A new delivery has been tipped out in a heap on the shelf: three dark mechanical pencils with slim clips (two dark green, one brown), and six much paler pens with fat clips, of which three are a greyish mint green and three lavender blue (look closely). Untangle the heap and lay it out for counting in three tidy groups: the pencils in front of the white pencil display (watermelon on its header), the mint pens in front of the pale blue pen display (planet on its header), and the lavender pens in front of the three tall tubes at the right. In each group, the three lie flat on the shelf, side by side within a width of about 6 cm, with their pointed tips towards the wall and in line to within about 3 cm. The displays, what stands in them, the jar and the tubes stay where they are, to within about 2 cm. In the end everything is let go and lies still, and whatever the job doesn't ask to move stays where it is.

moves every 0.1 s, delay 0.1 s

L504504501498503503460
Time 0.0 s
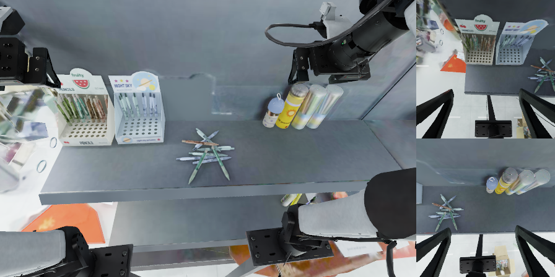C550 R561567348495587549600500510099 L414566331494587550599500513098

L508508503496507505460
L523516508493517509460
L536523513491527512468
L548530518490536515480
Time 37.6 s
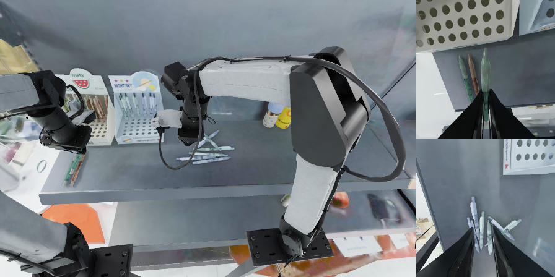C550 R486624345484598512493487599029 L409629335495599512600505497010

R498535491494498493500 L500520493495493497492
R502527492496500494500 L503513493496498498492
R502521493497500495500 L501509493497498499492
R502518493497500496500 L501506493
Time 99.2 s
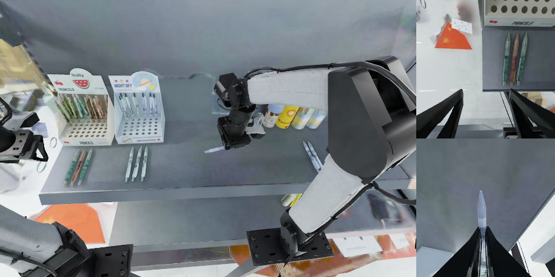C550 R523631346492599509536512407009 L385621322499599516600500509070

R580492502505453490492
R580494502505450489492
R580497506504448488491
R581499511503448487491
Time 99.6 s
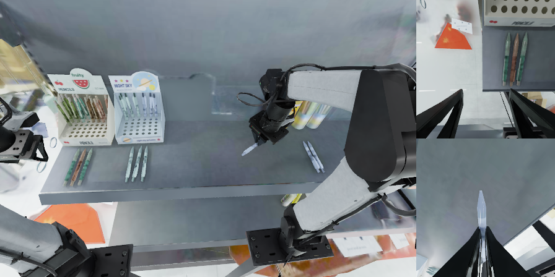C550 R550629350496599511567511427009 L385621322499599516600500509070

R581500511502447486491
R582500511501446486491
R578498511501447487491
R574499511501449487491
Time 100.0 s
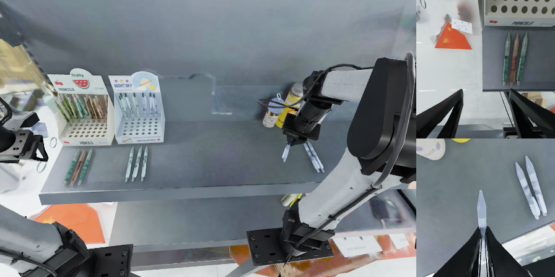C550 R577631352501599510593503462009 L385621322499599516600500509070

R556505510500457490491
R542510508498465493491
R517516501496477498491
R500520497495486501491
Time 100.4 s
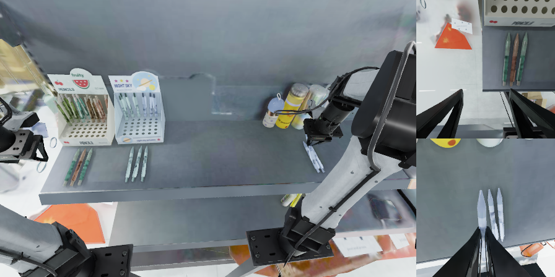C550 R594635354504600509600496499009 L385621322499599516600500509070

R496512497497492501491
R497506497499496501491
R498503497
R498502497
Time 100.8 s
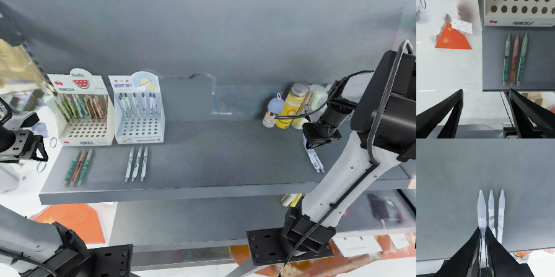C550 R594638354503600506600497506009 L385621322499599516600500509070

R498502496
R498502496
R498501497
hold
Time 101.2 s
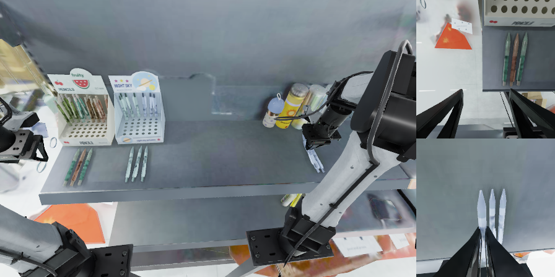C550 R594639353502600506600497507009 L385621322499599516600500509070

hold
hold
hold
R500498501
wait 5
R500501500
R500505500499500500491
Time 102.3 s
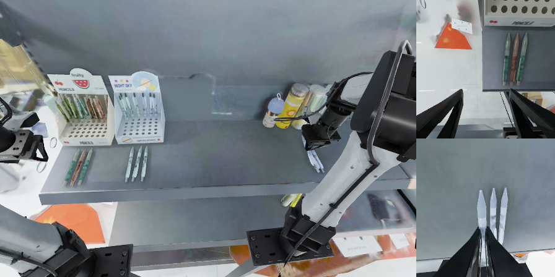C550 R594639353502600506600497508009 L385621322499599516600500509070

R499510499497500501491
R500516499496500502491
R499520498495500502491
R499523497494500503491
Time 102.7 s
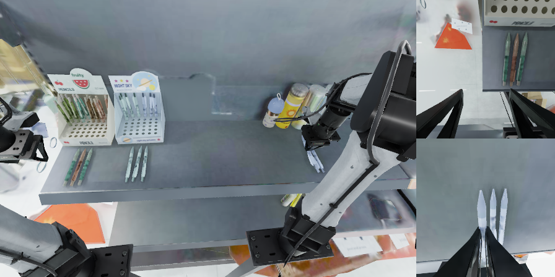C550 R594640353502600506600497508009 L385621322499599516600500509070

R499519497495500502492
R499516497496500502491
R499512498496500502491
R498512497496500502491
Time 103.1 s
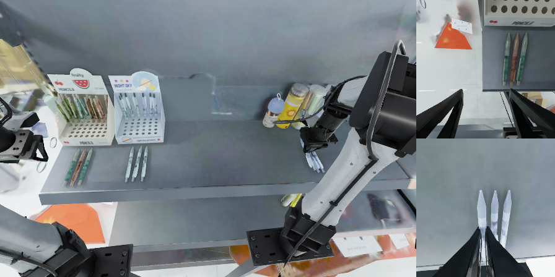C550 R594643353501600504600498508009 L385621322499599516600500509070

R498511497496500502491
R499509497497500501491
R499509497497500501491
R499509497497500501491
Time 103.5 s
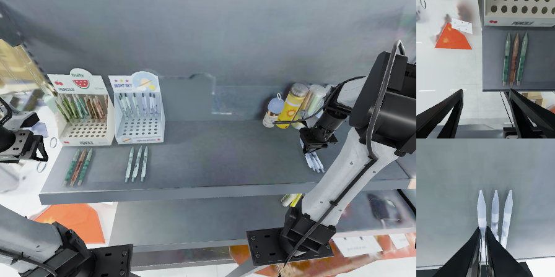C550 R594644353501600503600499508009 L385621322499599516600500509070

R499508498497500501491
R499505499
hold
hold
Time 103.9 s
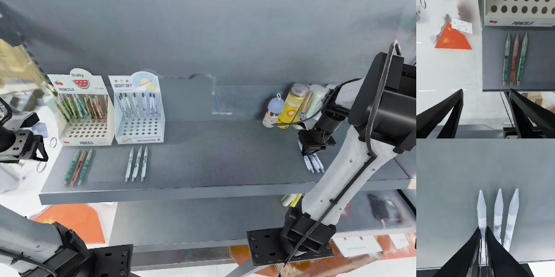C550 R594646352500600501600500508009 L385621322499599516600500509070

hold
R500499501500500500514
R500499501500500500506
hold
hold
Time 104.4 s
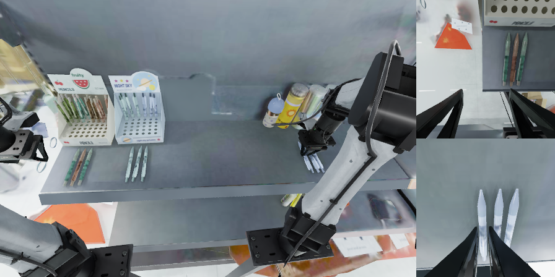C550 R594646352500600500600500508017 L385621322499599516600500509070

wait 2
R501499502
R502490503503500499500
R503480505506500497500
R503473506507500496500
R503466505509500496500
R503460501511500497500
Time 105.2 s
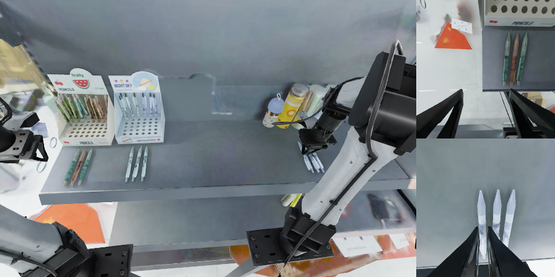C550 R594644353501600503600499508015 L385621322499599516600500509070

R502458497512499499500
R499457489513499501500
R496458480514499503500
R493463474513499504540
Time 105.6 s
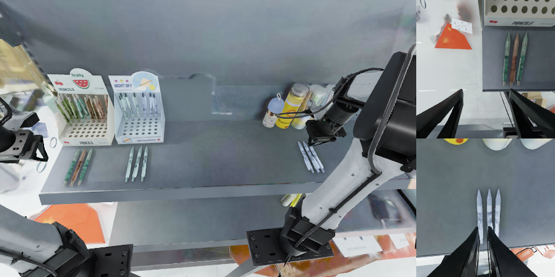C550 R595631353504599514600495508015 L385621322499599516600500509070

R490468472512498505540
R489484478507498506534
R490497483502499505516
R491504489500499505507
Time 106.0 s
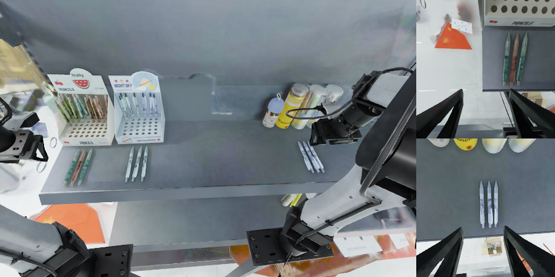C550 R594622346501597524600497508066 L385621322499599516600500509070

R493504491500500504500
R495502493
R495502492
R495502492
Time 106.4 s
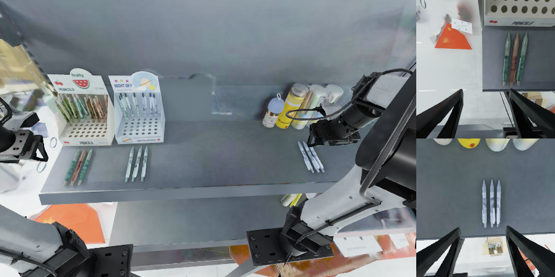C550 R593622345499597523600499508070 L385621322499599516600500509070

R496502492
R497500495
R498498498
R498498499
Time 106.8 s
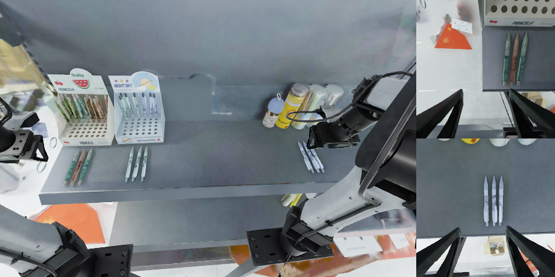C550 R592623344497597523600501508070 L385621322499599516600500509070

hold
hold
hold
hold
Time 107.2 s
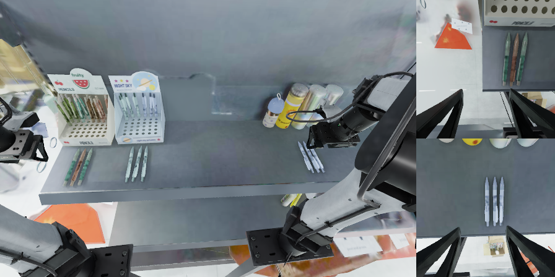C550 R592623344497597524600501508070 L385621322499599516600500509070

hold
hold
hold
hold
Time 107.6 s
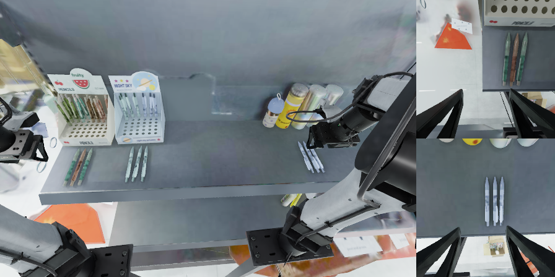C550 R592623344497597524600501508070 L385621322499599516600500509070

hold
hold
hold
hold
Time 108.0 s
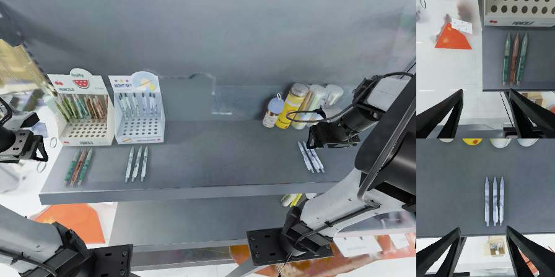C550 R592623344497597524600501508070 L385621322499599516600500509070

hold
hold
hold
hold
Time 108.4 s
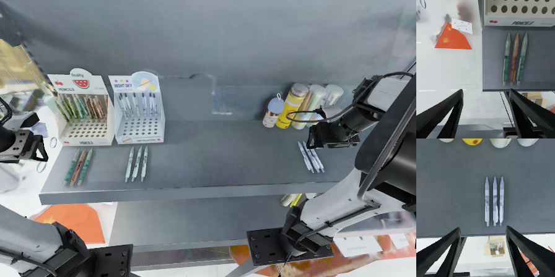C550 R592623344497597524600501508070 L385621322499599516600500509070

done
